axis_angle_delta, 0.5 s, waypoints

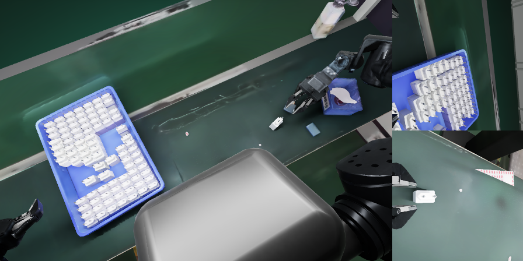R 257 -455 116, -14 55 -82, 97 25 0, 25. L 345 433 220, 76 -23 -61, -28 -96 1, 107. Camera 129 8 841, 28 -14 -95, -46 -89 0

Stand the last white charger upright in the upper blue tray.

right position: -1.0 4.2 -4.9; gripper: 3.6
left position: 0.0 0.0 0.0; rotation: 0.76 0.28 0.58 0.1
